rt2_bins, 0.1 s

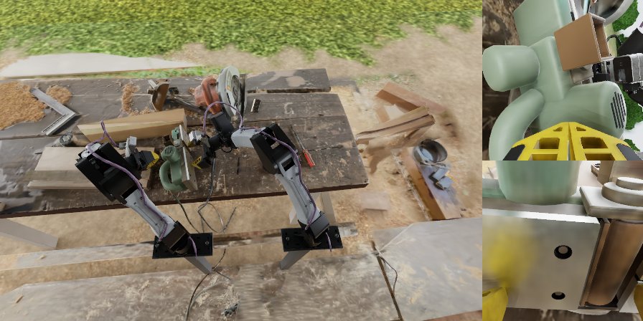R 352 204 54, -22 91 -36, 97 23 -4, 89. L 308 332 116, 50 -77 -40, 0 -46 89, 0. Camera -198 22 935, 50 -2 -87, -5 -100 -1

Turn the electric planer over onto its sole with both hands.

0 127 129 128 128 128 128 13 128 128 128 128 128 128 254
